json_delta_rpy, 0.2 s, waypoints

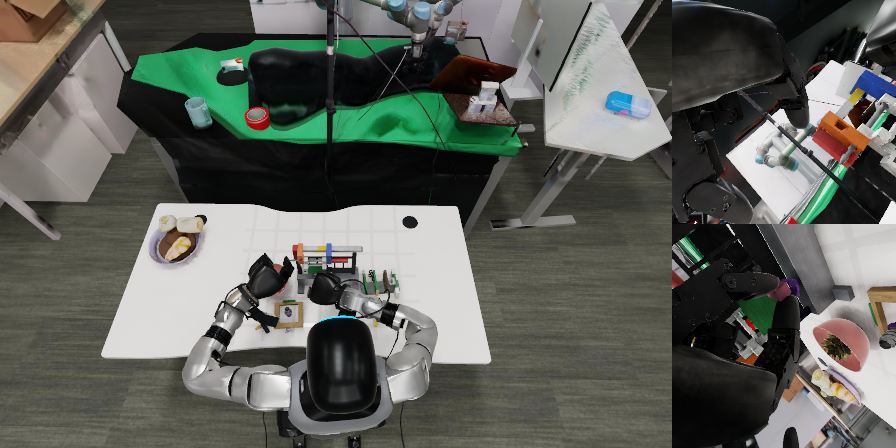R 314 19 118, 53 -8 -84, 14 99 0, 10, tips -8 79 125, 2 98 123, -44 50 62. L 354 162 223, 86 2 -51, -13 98 -18, 76, tips -19 -41 127, -21 -130 126, -52 -47 58. Camera -146 11 1138, 57 -3 -82, -7 -100 -1

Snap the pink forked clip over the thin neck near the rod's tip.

{"right": {"position": {"x": -7.8, "y": 21.6, "z": 33.3}, "rotation": {"roll": -0.3, "pitch": -0.6, "yaw": 1.7}, "grip": 0.00, "index": {"index_x": -0.1, "index_y": 0.2, "index_z": 0.1}}, "left": {"position": {"x": 10.1, "y": 44.2, "z": -9.9}, "rotation": {"roll": -1.4, "pitch": -3.8, "yaw": 6.0}, "grip": 0.81, "thumb": {"thumb_x": 0.1, "thumb_y": -0.5, "thumb_z": 0.1}, "index": {"index_x": 0.1, "index_y": 0.2, "index_z": 0.0}}}
